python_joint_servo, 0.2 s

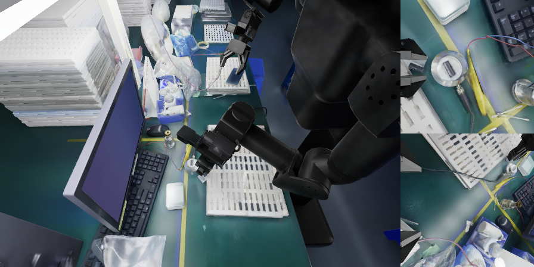R joints -72 -129 106 -155 -50 29 16, 188 -308 203, 38 37 -85, 71 -71 0, 81. L joints 0 1 -34 -108 -93 89 -91, 321 98 46, 20 -14 -97, -56 -83 0, 23. Camera 334 431 681, -1 -62 -78, -100 3 -1
right.servo_j([-1.261, -2.254, 1.853, -2.702, -0.874, 0.511, 0.273])
right.gripper.move(0.081)
left.servo_j([-0.008, 0.011, -0.594, -1.877, -1.626, 1.558, -1.587])
left.gripper.move(0.023)

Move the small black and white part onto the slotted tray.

left.servo_j([-0.008, 0.010, -0.595, -1.877, -1.603, 1.560, -1.563])
left.gripper.move(0.021)
